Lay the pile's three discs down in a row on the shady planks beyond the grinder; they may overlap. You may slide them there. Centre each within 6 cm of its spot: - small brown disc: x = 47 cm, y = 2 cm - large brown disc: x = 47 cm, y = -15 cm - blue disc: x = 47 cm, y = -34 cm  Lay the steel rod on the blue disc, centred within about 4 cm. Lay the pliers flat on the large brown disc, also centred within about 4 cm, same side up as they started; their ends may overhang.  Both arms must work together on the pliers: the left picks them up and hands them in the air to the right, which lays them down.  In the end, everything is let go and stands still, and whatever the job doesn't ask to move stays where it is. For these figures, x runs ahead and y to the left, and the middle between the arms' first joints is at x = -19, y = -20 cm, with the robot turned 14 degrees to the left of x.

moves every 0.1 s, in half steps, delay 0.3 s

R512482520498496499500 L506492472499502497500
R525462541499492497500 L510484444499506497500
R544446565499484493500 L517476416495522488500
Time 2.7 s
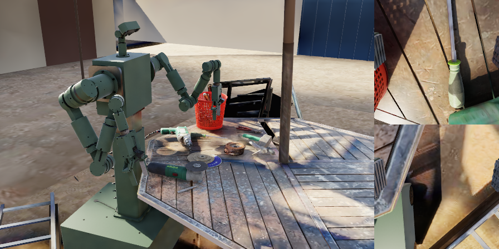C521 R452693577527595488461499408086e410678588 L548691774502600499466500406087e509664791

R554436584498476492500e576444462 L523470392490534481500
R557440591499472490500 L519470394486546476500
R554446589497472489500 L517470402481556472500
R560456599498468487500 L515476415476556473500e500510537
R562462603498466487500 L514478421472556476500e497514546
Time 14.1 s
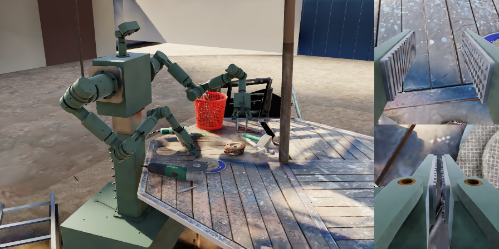C521 R516719695548584527549500413003e433668613 L573675683491567426401500512061e521644782

L500500500500500500505
hold
hold
R502498492
R506496485
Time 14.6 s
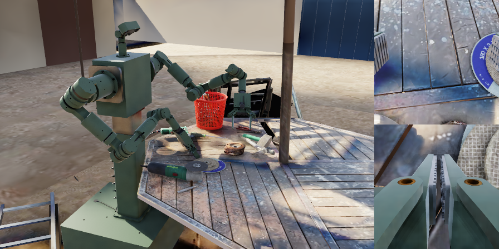C521 R516720695548584527549500413003e433669613 L573675683491567426401500512083e521644782

R512496477
R520498472
R532498458
R539500446
R541500442
R541500442e521472452
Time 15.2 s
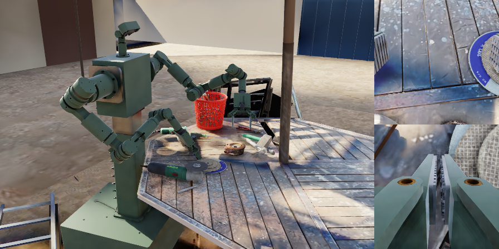C521 R520719689548584527549500413003e434667608 L573675683491567426401500512083e521644782

R542498443e525466450
R545498438
R542500441
R541500442
R535500453e520466463
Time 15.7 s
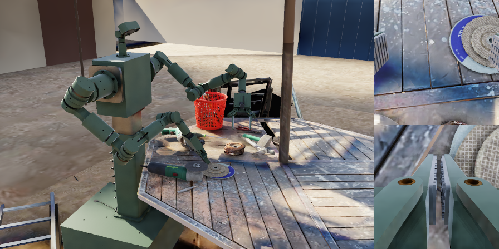C521 R531719674548584527549500413003e438662598 L573675683491567426401500512083e521644782

R526498464e519464465
R515498476
R504500493
hold
hold
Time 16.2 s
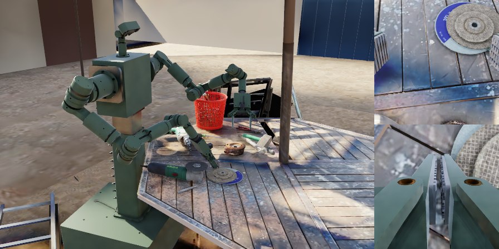C521 R538719664548584527548500413003e441656592 L573675683491567426401500512083e521644782

R502492508500504500500
R505484516500510500500
R518486521501522498500
R530492521501530498500
R525498513501526498500
R518500505501520498500
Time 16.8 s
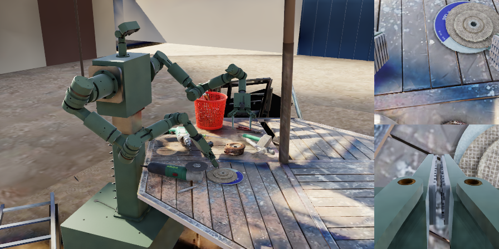C521 R541717666551583520537500407003e443656596 L573675683491567426401500512083e521644782

R511504501500514500500
R508504502500512500500
R505504503500508500500e496510523
R504506502e494512519
R501508503
